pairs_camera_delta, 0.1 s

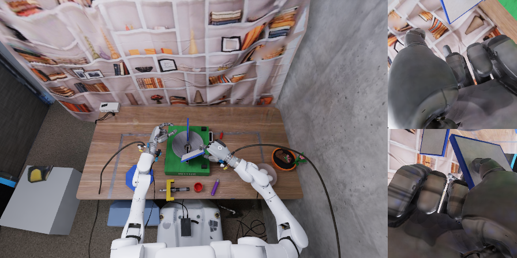R 40 125 1095, -59 8 80, 33 93 14, 6, tips -44 -155 226, -43 -168 226, -19 -137 132, 1 -142 128, 18 -151 119. L -117 -3 1146, 90 -15 41, -42 -58 70, 41, tips -82 139 222, -81 190 223, -42 139 132, -21 145 131, -2 149 119. Camera 1304, 1 -49 -87

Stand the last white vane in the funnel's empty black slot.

R: position x=-24 y=-30 z=+5 rotation rx=+12.5 ry=+5.6 rz=-13.4 grip=-6 index index_x=+0 index_y=+1 index_z=+0 middle middle_x=+0 middle_y=+0 middle_z=+0 | L: position x=+0 y=+0 z=+0 rotation rx=+0.0 ry=+0.0 rz=+0.0 grip=+2 thumb thumb_x=+0 thumb_y=+1 thumb_z=+0 index index_x=+0 index_y=+0 index_z=+0
